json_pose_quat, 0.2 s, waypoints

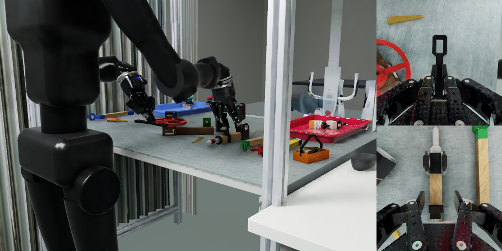R 470 -223 49, 35 -3 -94, -9 -100 0, 51. L 299 -3 75, 9 -58 -81, -98 -20 3, 11. Camera -503 -952 289, 71 68 -19, 69 -72 -1
{"right": {"position": [0.470, -0.223, 0.049], "rotation": [0.007, 0.983, -0.044, 0.177], "gripper": 0.051}, "left": {"position": [0.299, -0.003, 0.075], "rotation": [0.208, 0.738, -0.598, 0.232], "gripper": 0.011}}

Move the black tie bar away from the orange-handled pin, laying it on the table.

{"right": {"position": [0.470, -0.223, 0.050], "rotation": [0.008, 0.983, -0.044, 0.177], "gripper": 0.050}, "left": {"position": [0.286, -0.029, 0.063], "rotation": [0.216, 0.717, -0.621, 0.233], "gripper": 0.000}}
